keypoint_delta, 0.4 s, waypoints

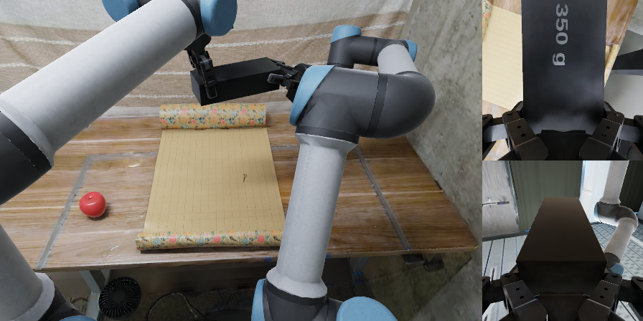R 59 374 756, -87 -34 -36, 38 0 -92, 74. L -83 382 698, 16 99 7, 38 0 -92, 74. Camera 817, 0 67 75, 100 0 0

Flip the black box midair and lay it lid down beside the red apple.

R500499501495500508505500488 L500500500491500521509500478
